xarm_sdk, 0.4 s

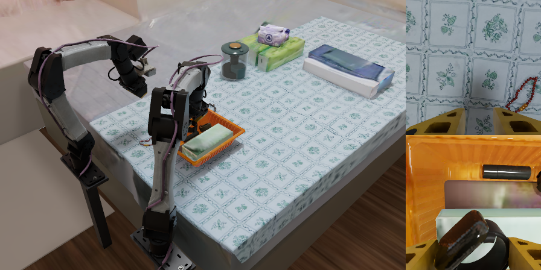R 338 30 137, 2 24 -97, 99 9 5, 49. L 290 267 169, 32 5 -94, 11 -99 -2, 20. Camera -325 -769 943, 52 57 -64, 74 -67 0
right.set_servo_cartesian([337.6, 30.1, 137.3, 177.3, -13.4, 95.9])
right.set_gripper_position(446)
left.set_servo_cartesian([290.4, 266.7, 169.2, -178.8, -19.2, 5.8])
left.set_gripper_position(184)

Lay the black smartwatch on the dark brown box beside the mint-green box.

right.set_servo_cartesian([339.1, 71.5, 117.8, 184.9, -13.5, 106.1])
right.set_gripper_position(77)
left.set_servo_cartesian([287.5, 260.0, 171.3, -179.9, -19.7, -0.1])
left.set_gripper_position(175)
